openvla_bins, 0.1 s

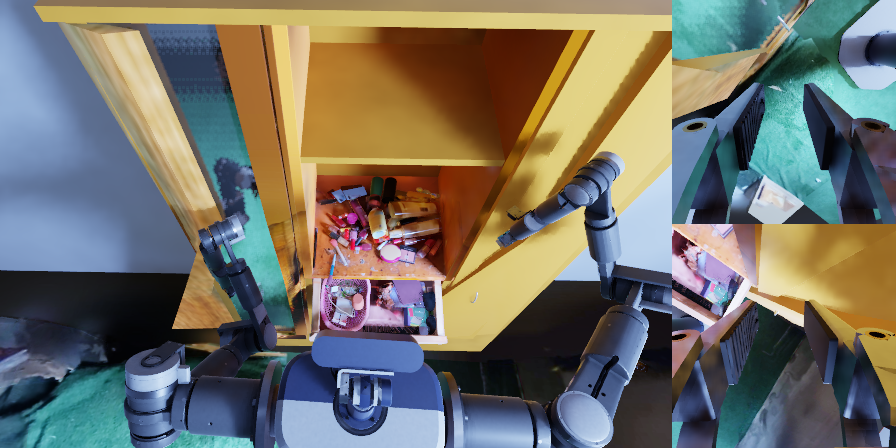R 456 37 1078, -1 29 96, 83 -54 17, 34. L -346 212 1295, -6 52 85, 68 65 -35, 29. Camera 1254, 1 -56 -83

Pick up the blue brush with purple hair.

128 128 128 128 128 128 122 132 124 130 135 118 130 103
